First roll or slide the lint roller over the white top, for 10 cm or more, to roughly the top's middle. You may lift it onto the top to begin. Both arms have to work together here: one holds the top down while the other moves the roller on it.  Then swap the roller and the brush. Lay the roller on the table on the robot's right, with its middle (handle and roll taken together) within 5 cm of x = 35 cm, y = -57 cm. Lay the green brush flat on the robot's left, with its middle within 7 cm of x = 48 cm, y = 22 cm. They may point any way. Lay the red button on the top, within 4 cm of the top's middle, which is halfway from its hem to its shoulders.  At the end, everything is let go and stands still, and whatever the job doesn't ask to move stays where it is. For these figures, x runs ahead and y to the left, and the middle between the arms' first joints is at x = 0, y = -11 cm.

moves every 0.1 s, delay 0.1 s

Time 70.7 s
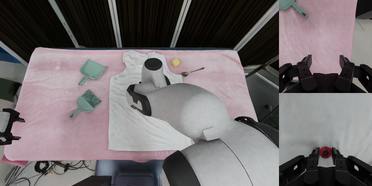C569 R514709327499600497502497400026e538570244 L374665272499600499501499400060e425546181

R501497510503500499490
R501497510503500499490
R501497510503500499490
R501497509503500499490
R501497506
R502497504
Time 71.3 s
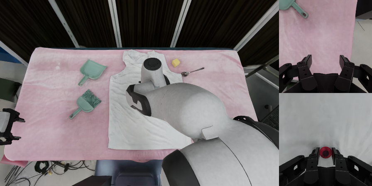C569 R513709329500600499502499400026e538571244 L374665272499600499501499400060e425546181

R502497501
R502497500
R502497499
R502497499
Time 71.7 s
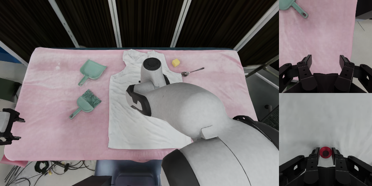C569 R513709329500600500502500400026e538571244 L374665272499600499501499400060e425546181

R501497499
R501497499
R500498499
R500498498
R500498498
R500498498
R500496498500500500516
R500494498500500500516
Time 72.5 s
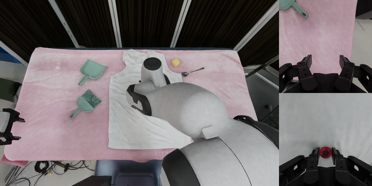C569 R514709330500600500502500400026e538571244 L374665272499600499501499400060e425546181

R500493498500500500516
R500492497499500500508
R501480496
R501468495
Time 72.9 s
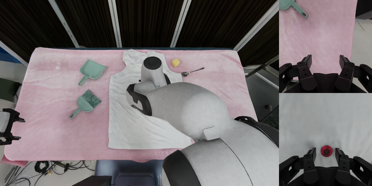C569 R513707330500600501502501400042e538570243 L374665272499600499501499400060e425546181

R501452495
R502441495
R503435494
R503433493
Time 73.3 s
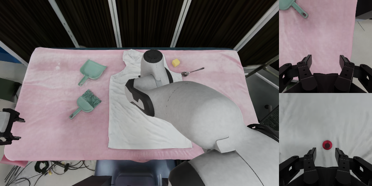C569 R513695331500600501502501400042e540565238 L374665272499600499501499400060e425546181

R504453492
R503473492
R503492493
R503503493
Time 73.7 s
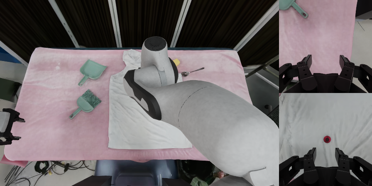C569 R513679331499600502502502400042e543559231 L374665272499600499501499400060e425546181

R503506493
R503505494
R502504496
R501502498
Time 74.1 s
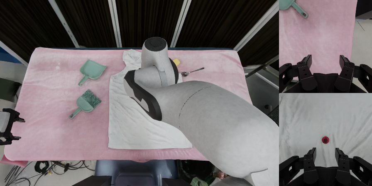C569 R513680330500600500502500400042e543559231 L374665272499600499501499400060e425546181

hold
hold
hold
hold
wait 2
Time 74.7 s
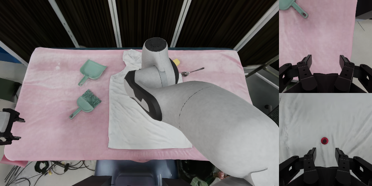C569 R514681329500600500502500400042e543559231 L374665272499600499501499400060e425546181

hold
hold
hold
hold
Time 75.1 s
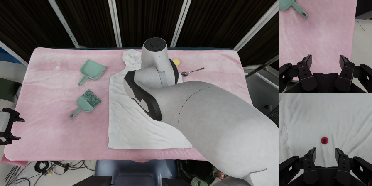C569 R514680329500600500502500400042e543559231 L374665272499600499501499400060e425546181

hold
hold
hold
hold
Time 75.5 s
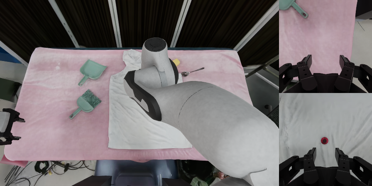C569 R514681329500600500502500400042e543559231 L374665272499600499501499400060e425546181

done
